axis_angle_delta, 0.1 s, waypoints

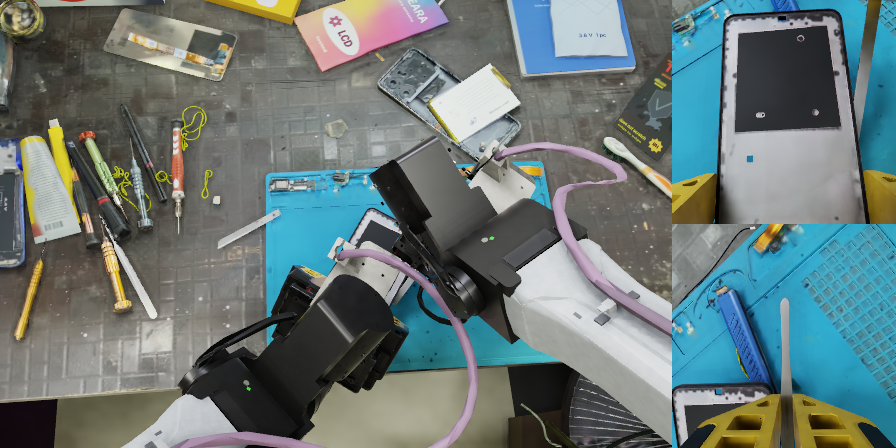R 291 -109 74, 40 -8 -91, -60 -78 -19, 6. L 236 -10 51, 53 -35 -77, -57 -82 -2, 73. Camera 99 15 699, 33 -2 -94, -7 -100 0

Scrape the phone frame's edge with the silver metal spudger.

right position: 1.4 -0.3 -0.3; rotation: -0.39 0.92 -0.02 0.2; gripper: 0.0
left position: -0.2 -0.1 -0.1; rotation: -0.33 0.54 -0.77 1.3; gripper: 3.2
